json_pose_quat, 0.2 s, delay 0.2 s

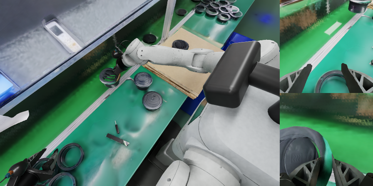R 540 -104 140, 61 15 -78, 24 -97 0, 19. L 427 388 174, 49 -62 -61, -79 -61 0, 54. Camera 109 197 755, 30 -38 -87, -78 -62 0
{"right": {"position": [0.540, -0.104, 0.140], "rotation": [0.042, -0.936, -0.112, -0.330], "gripper": 0.019}, "left": {"position": [0.427, 0.388, 0.174], "rotation": [0.193, 0.806, -0.394, 0.396], "gripper": 0.054}}

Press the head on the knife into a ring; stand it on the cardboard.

{"right": {"position": [0.499, -0.205, 0.162], "rotation": [0.063, -0.926, -0.178, -0.327], "gripper": 0.000}, "left": {"position": [0.375, 0.444, 0.198], "rotation": [0.186, 0.814, -0.397, 0.382], "gripper": 0.082}}
